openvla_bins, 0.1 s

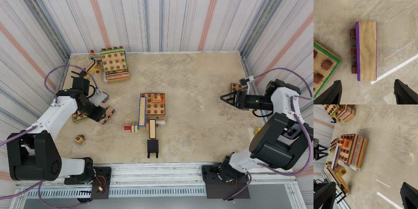R 302 -21 766, -77 -10 63, 62 15 77, 70. L -280 44 849, 14 28 95, 86 45 -26, 59. Camera 845, -1 -49 -87

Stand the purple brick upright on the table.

128 128 128 128 128 128 195 128 128 128 128 128 128 166
